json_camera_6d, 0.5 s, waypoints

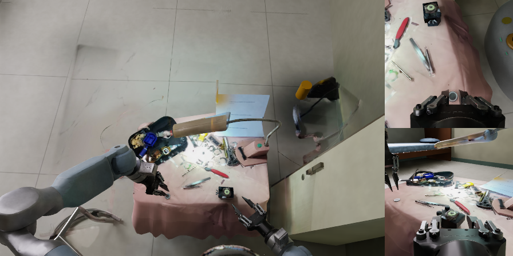R 178 287 1225, -56 -51 65, 81 -52 28, 50. L -102 259 1264, 45 52 73, -23 85 -46, 19. Camera 1289, 1 -47 -88
{"right": {"position": [0.178, 0.287, 1.225], "rotation": [-0.198, -0.684, -0.702, 0.807, -0.520, 0.280], "gripper": 0.050}, "left": {"position": [-0.102, 0.259, 1.264], "rotation": [0.864, -0.039, -0.502, -0.231, 0.855, -0.465], "gripper": 0.019}}

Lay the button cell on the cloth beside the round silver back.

{"right": {"position": [0.178, 0.287, 1.224], "rotation": [-0.197, -0.685, -0.702, 0.807, -0.520, 0.280], "gripper": 0.049}, "left": {"position": [0.100, 0.244, 1.247], "rotation": [0.863, -0.036, -0.504, -0.232, 0.857, -0.459], "gripper": 0.016}}
